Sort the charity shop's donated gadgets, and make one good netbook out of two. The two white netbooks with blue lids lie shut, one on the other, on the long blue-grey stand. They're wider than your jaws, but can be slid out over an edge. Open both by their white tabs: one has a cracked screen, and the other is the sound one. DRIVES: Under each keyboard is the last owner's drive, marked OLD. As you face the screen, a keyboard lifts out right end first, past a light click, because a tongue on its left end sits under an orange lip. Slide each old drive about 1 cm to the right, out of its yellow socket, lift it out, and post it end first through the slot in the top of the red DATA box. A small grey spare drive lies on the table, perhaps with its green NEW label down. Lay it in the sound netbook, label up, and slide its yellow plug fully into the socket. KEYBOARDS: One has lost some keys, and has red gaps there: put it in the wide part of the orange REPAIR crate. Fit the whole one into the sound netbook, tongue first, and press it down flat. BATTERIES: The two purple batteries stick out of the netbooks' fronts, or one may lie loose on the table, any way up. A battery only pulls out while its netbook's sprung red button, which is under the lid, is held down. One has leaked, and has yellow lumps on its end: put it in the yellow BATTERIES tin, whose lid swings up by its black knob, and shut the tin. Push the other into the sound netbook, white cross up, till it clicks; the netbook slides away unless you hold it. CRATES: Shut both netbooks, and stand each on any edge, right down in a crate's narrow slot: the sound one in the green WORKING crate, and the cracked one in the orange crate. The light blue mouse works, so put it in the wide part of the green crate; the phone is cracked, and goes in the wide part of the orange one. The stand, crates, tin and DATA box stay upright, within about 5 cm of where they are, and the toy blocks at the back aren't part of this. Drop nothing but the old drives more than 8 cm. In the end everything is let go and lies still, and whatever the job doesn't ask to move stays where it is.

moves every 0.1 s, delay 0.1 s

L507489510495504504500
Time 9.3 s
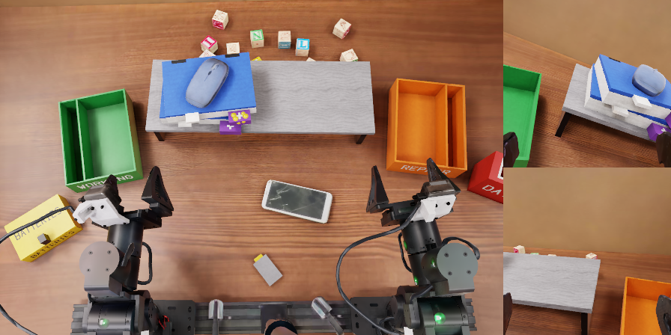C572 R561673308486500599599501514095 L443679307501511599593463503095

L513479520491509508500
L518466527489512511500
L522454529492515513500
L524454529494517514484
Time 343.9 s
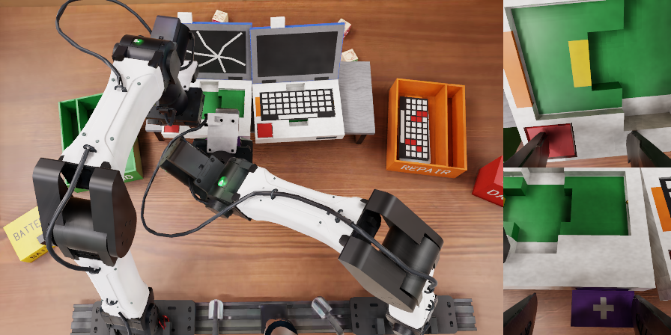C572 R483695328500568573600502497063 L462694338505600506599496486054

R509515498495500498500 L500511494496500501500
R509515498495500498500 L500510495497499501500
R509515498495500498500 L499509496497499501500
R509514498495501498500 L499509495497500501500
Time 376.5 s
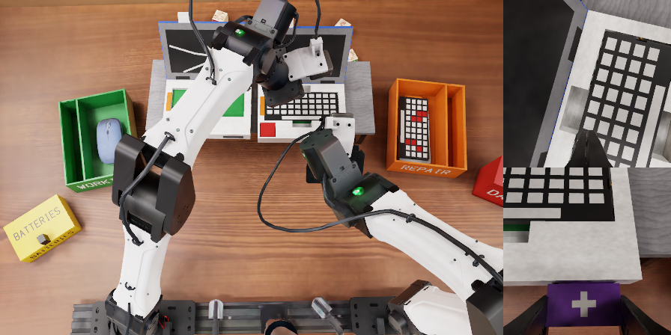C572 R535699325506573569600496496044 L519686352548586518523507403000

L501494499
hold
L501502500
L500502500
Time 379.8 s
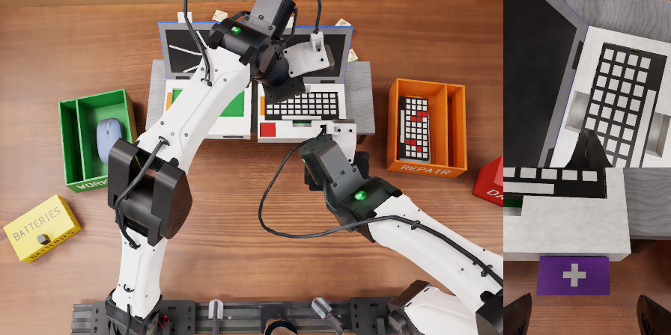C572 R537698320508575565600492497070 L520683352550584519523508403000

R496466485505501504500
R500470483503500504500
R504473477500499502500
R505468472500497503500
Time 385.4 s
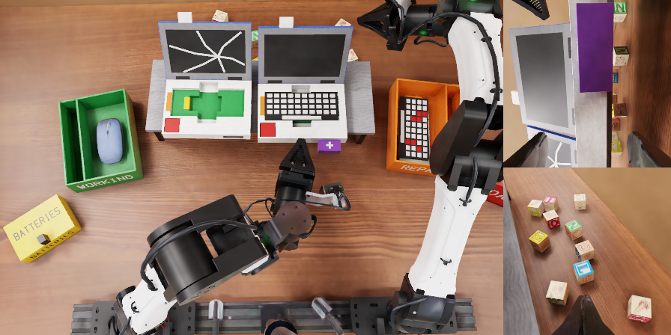C572 R551681388421548538544502590000 L521698325523510597495599491056

L498500499
L498500499
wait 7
L502499505
L503500511501501498500
L505500514
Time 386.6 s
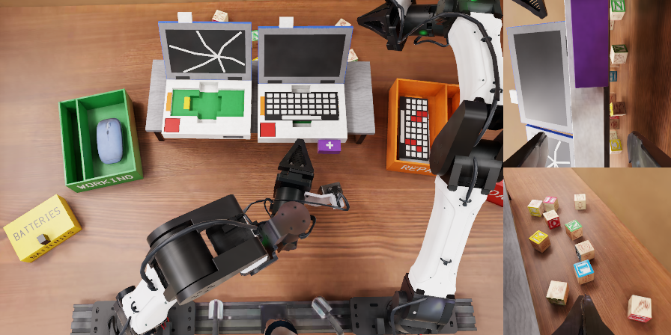C572 R551681388421548538544502590000 L520698326522510597495599491056

L508502514
L512505512
L511505508
L510505508
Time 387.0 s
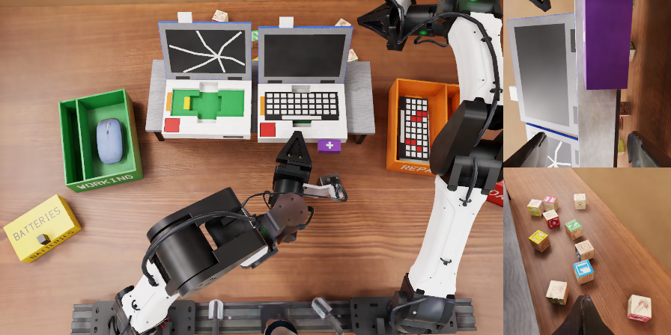C572 R551681388421548538544502590000 L520697329521508597497600492056

L510506508500503500500
L511506510
L511507510
L510504507
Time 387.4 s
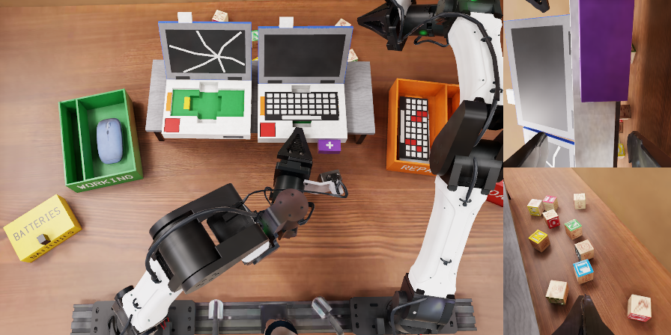C572 R551682388421549538544502590000 L520698331522508597497600492056

L509504505
L508505503
L508504503
L508505503
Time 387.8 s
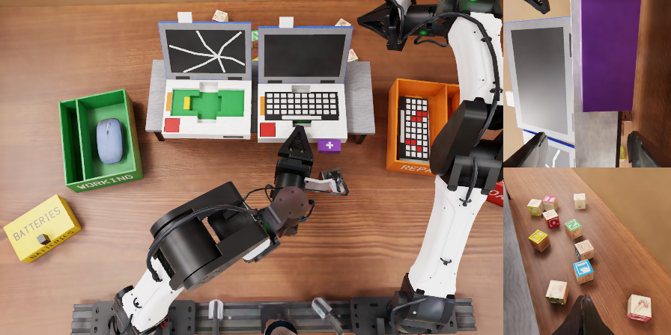C572 R551682388421549538544502590000 L521698332522508597498600493056

L508504503
L506504502
L503503501
L502502500
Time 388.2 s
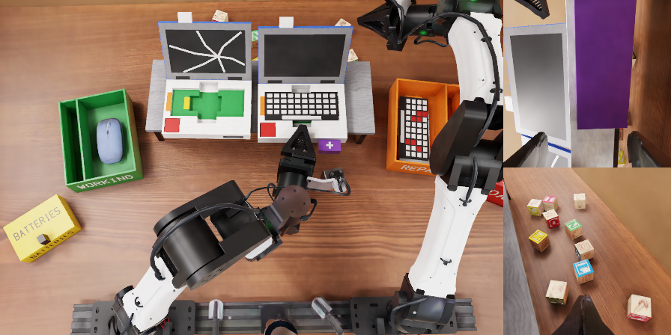C572 R551682388421549538544502590000 L522698333523508597498600493056

hold
hold
hold
hold
L500501500500500499460
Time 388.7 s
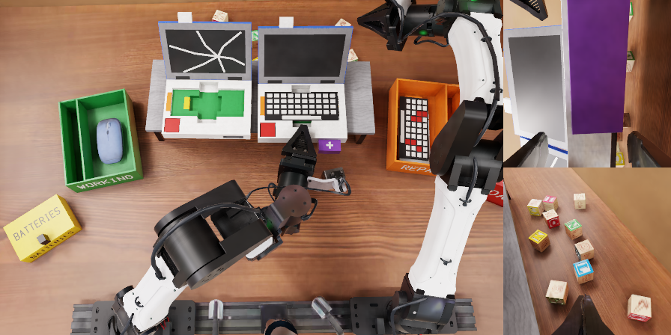C572 R551682388421549538544502590000 L523699333524508597497600492056

L500501500500500499460
L500500500501500499466
L499502499500500500475
L499502499500500500475
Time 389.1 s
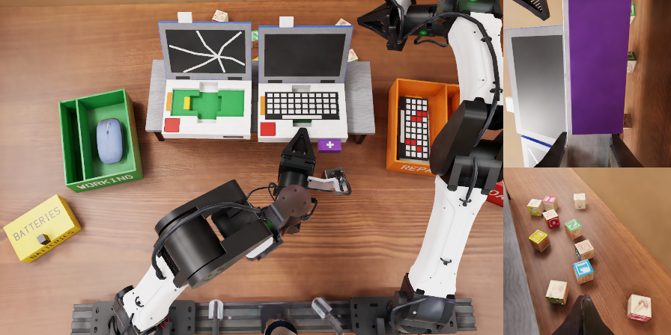C572 R551682388421549538544502590000 L523698333524507597498600493025

L499502499500500500475
R486500500 L499502499
R473500501 L499502499
R462501498
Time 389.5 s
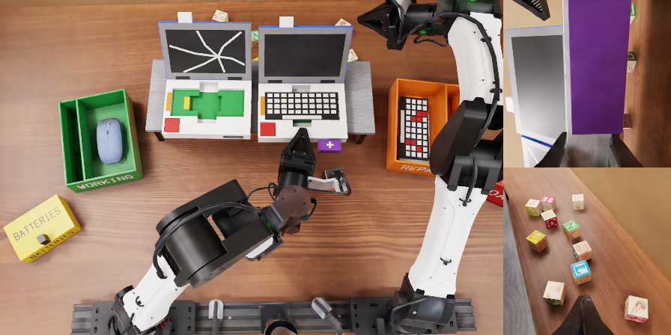C572 R551682389421548539544499590000 L523699333524507597498600493025

R454498493496500501500
R467481480497501501500
R482464468
R495459474502503501500
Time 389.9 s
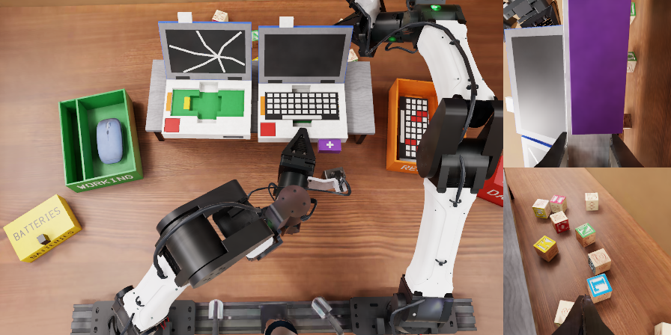C572 R538687387420550534542504591000 L523699333524507597498600493025

R498455473504503501500
R500462467502502501500
R500473470
R499473468
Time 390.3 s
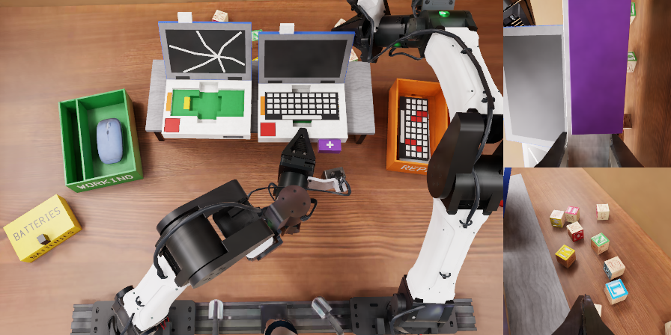C572 R537678379421549536543502590000 L523699333524507597498600493025

R498474461500500499500
R498478467
R499480464501499498500
R498487458500499496500
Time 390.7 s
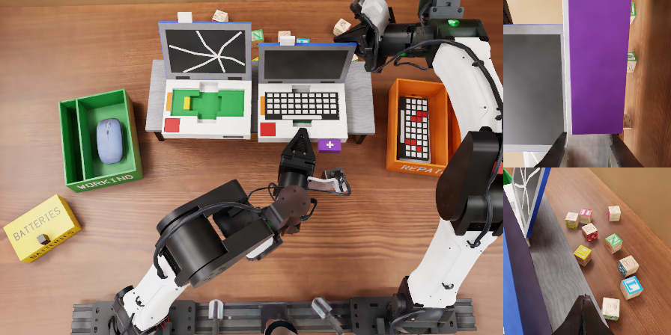C572 R537673370421550536543503590000 L523699333524507597498600493025

R498490464500499497500
R498493463502498496500
R497499458501498496500
R497500464501498496500
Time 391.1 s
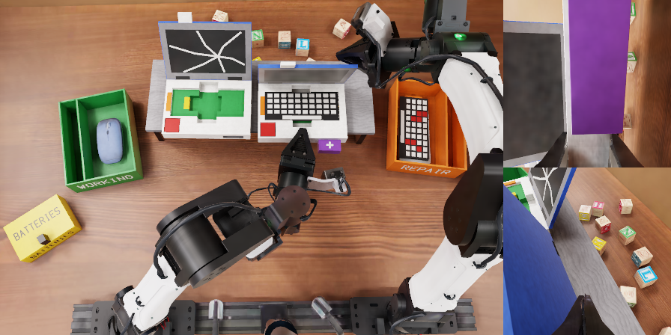C572 R537672359423554534543504590000 L523699333524507597498600494025

R496503466501498496500
R495506467501497496500
R494510466500497496500
R495504476502497497500
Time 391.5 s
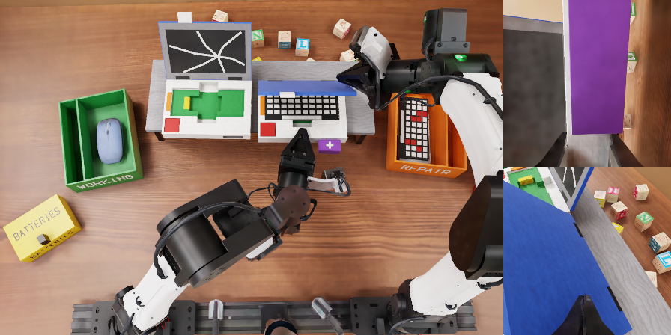C572 R537675350425557532542504591000 L523699333524507597498600494025

R495503480502498498500
R496504482502498498500
R495505481502498498500
R495504483503498498500
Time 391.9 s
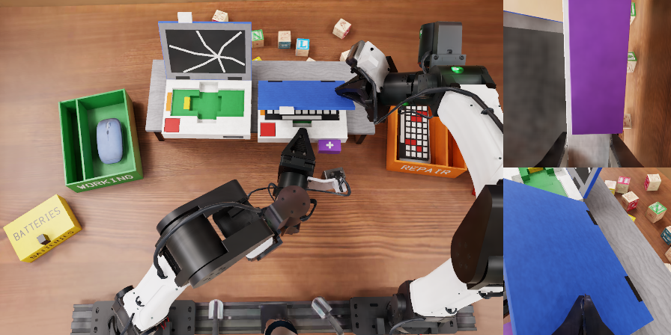C572 R536678346425559530541504591000 L523699333524507597498600494025

R495502485503498498500
R496502485502498498500
R496502486502498498500
R496502485502498498500
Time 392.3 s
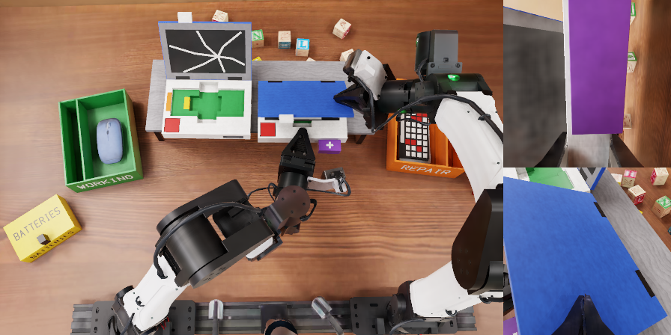C572 R536681343426561529540504592000 L523699333524507597498600494025

R496500487503498499500
R496498489503499499500
R497497491503499499500
R497496491
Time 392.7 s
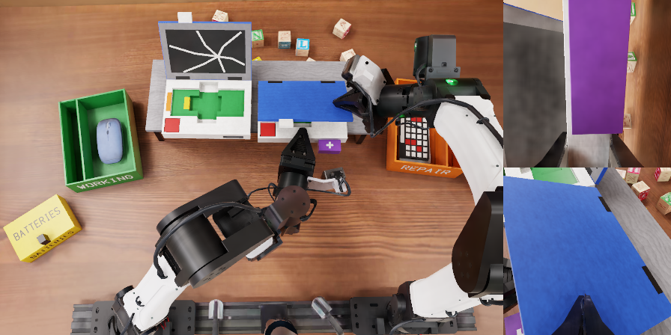C572 R536682342426561529539504592000 L523699333524507597498600494025

R496496491
R497496491
R497496494
R499498497
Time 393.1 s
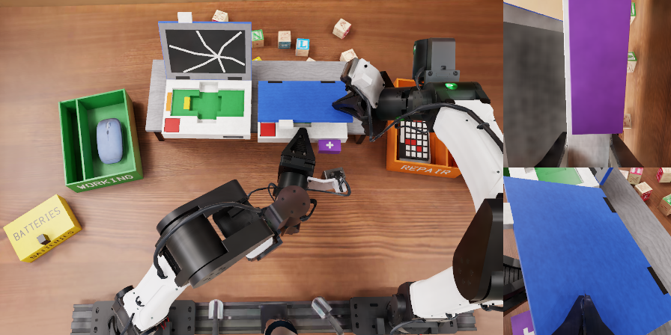C572 R535681340427561529539502592000 L523699333524507597498600494025

hold
hold
hold
hold
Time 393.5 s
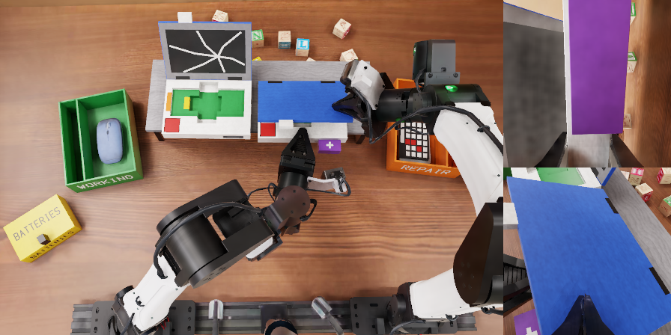C572 R535681339427561530539501592000 L523699333524507597498600494025

hold
L500501500499500500515
L500501500499500500515
L500500500500500500513
L503494502
L503494502
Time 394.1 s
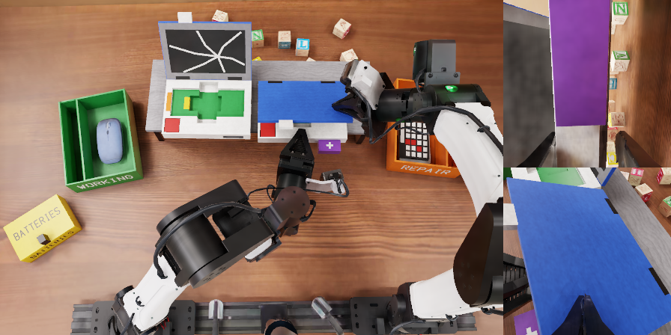C572 R535681339427561530539501592000 L522700332524509597498600491039

L503494502
L501493493502500500525
L499493485502500500525
L496493479501500500511
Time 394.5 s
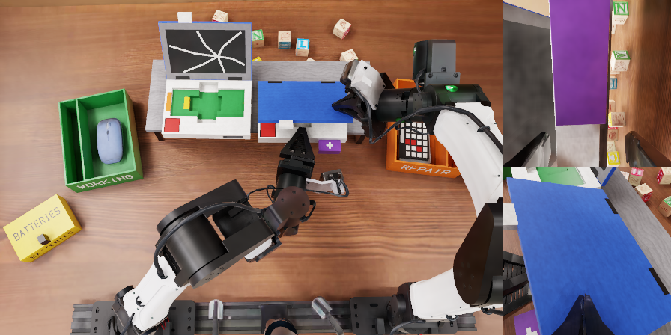C572 R535681339427561530539501592000 L522701332524509597498600491058

L495490476
R499510495499499499500 L496483485
R498520491499499498500 L499477494502499497500
R498524490498498497500 L500475500503498496500
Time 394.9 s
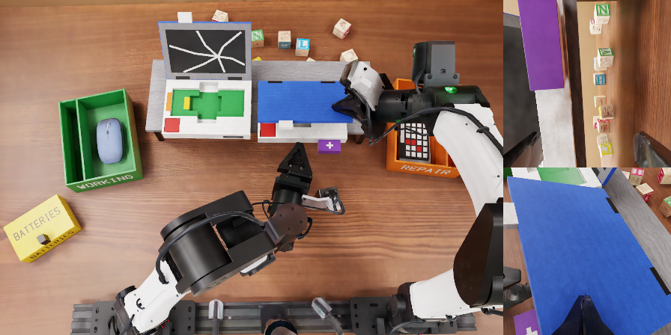C572 R535683339427561530538501592000 L520704325525513596493599489064

R499524491498499497500 L501476501503499495500
R501521496499499497500 L501480501503499495500
R501522496498500497500 L501481501502499495500
R501523497498500497500 L501481501502499495500
